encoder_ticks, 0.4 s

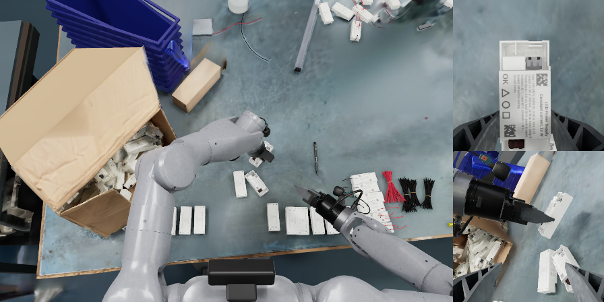R joints -6 6 -48 -117 114 -7 27, 328 -214 171, 67 66 -35, 15 -58 -80, 52. L joints -2 -95 45 -57 -137 42 6, 466 -95 81, 6 -24 -97, -64 -75 14, 37. Camera 50 34 1220, 36 -1 -93, 0 -100 1
1981,2111,1501,721,3350,1965,2354,52,2026,965,2555,1397,487,2527,2113,37

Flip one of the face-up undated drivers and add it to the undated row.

1990,2075,1497,828,3454,2040,2542,56,1980,1057,2499,1309,465,2521,2013,22
